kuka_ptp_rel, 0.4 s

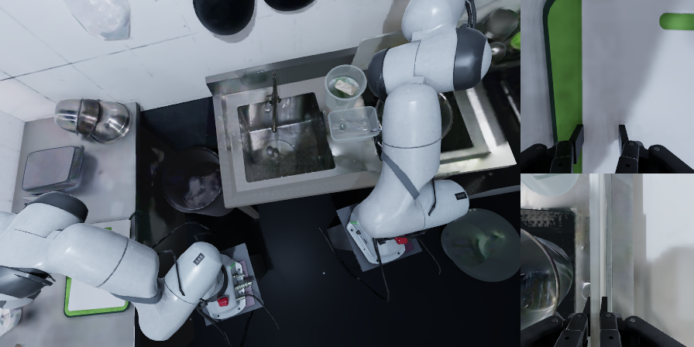R joints -4 48 -47 -80 46 111 -139, 602 -715 168, 13 12 -98, 97 -20 11, 10. L joints 35 42 36 -107 -34 132 101, 226 869 27, -2 -10 -100, -21 -97 10, 42. Camera 18 3 1024, 29 2 -96, -32 -94 -12

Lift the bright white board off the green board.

R: GRIP(0.3)
L: PTP_REL {A1 -2.46, A2 -3.67, A3 0.75, A4 -6.11, A5 0.62, A6 2.84, A7 -0.21}
L: GRIP(41.7)
